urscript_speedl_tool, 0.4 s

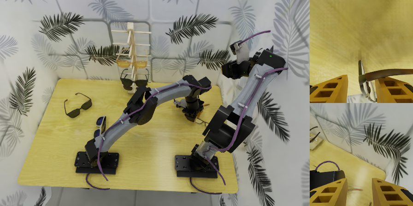R 297 558 515, -35 62 70, 90 0 44, 26. L 207 837 414, 28 92 -29, 65 4 75, 30. Camera 871, 0 86 52, 100 0 0

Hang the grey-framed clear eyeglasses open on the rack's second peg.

speedl(in_tool([0.000, 0.000, 0.000, 0.00, 0.00, 0.00]), a=5) # right
rq_move(182) # right
speedl(in_tool([-0.001, 0.001, 0.028, -0.01, 0.00, 0.00]), a=5) # left
rq_move(170) # left
